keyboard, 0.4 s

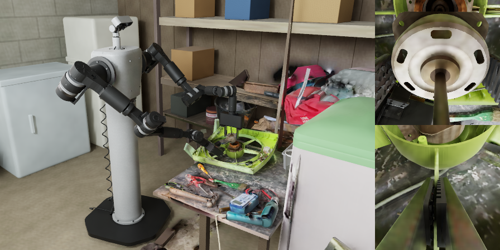R 207 884 1909, 68 61 40, 46 6 -89, 3. L 268 768 1916, 1 100 -1, 82 -2 -57, 70. Camera 936, 0 34 94, 100 0 0

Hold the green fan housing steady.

R> x3 L> d7 f4 w9 q1 x41
